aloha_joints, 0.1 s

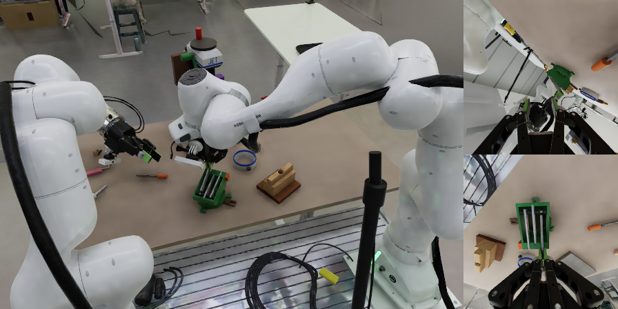R joints 71 16 -16 -107 -5 121 -85, 367 82 105, 12 -10 -99, 58 82 -1, 5. L joints 7 27 -6 -102 -37 64 -70, 406 250 140, -76 -60 -26, 61 -52 -60, 53. Camera -397 231 834, 72 -21 -66, -28 -96 0
[0.114, 0.471, -0.100, -1.777, -0.654, 1.122, -1.218, 0.60, 1.233, 0.278, -0.286, -1.861, -0.093, 2.112, -1.485, 0.06]

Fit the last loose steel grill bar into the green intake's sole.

[0.114, 0.471, -0.100, -1.777, -0.654, 1.122, -1.218, 0.60, 1.230, 0.284, -0.284, -1.858, -0.082, 2.112, -1.492, 0.00]
